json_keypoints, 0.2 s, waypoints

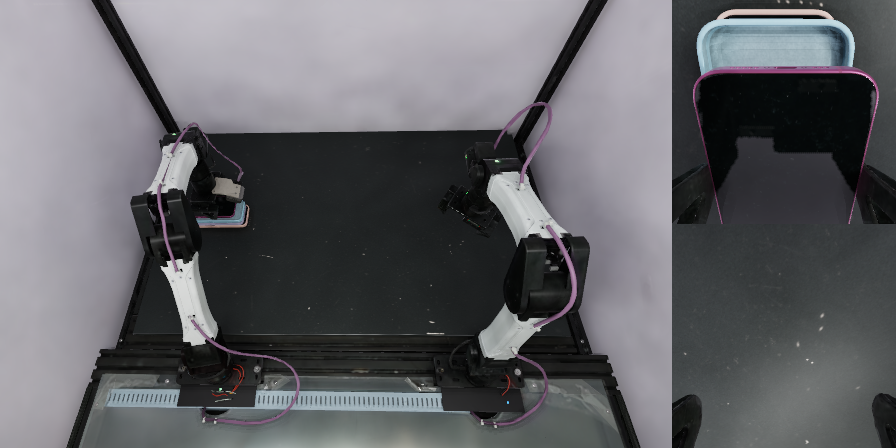R 346 -296 125, 16 1 -99, -57 -81 -10, 93. L 432 376 76, -1 0 -100, -100 0 1, 71. Camera -156 -1 940, 52 3 -86, 1 -100 -3
{"right": {"points": [326.5, -296.4, 243.2, 378.6, -249.7, 130.5, 313.7, -341.8, 119.2]}, "left": {"points": [433.0, 376.1, 195.9, 385.8, 376.0, 76.4, 477.2, 376.1, 75.3]}}

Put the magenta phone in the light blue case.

{"right": {"points": [326.4, -296.4, 243.2, 378.5, -249.7, 130.5, 313.8, -341.8, 119.2]}, "left": {"points": [436.2, 367.6, 189.6, 411.3, 366.7, 69.5, 461.5, 366.8, 69.6]}}
